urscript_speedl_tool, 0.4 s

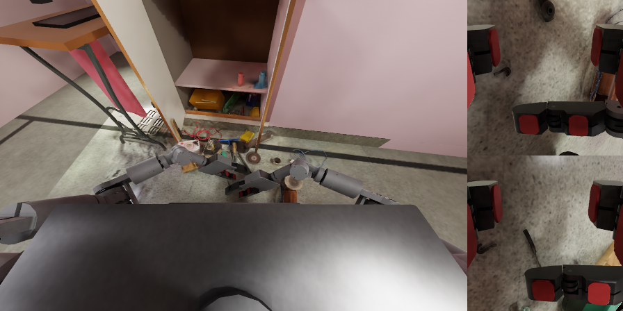R 4 847 248, -67 74 -7, -75 -67 0, 106. L 44 831 373, 68 73 7, 73 -68 -5, 106. Base. Camera 931, 0 84 54, 100 0 0

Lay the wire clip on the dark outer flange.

speedl(in_tool([-0.004, -0.005, 0.000, 0.00, 0.00, 0.01]), a=5) # right
rq_move(1) # right
speedl(in_tool([-0.004, -0.003, 0.006, 0.00, -0.01, -0.01]), a=5) # left
rq_move(0) # left
set_base([0.000, 0.000, 0.000])
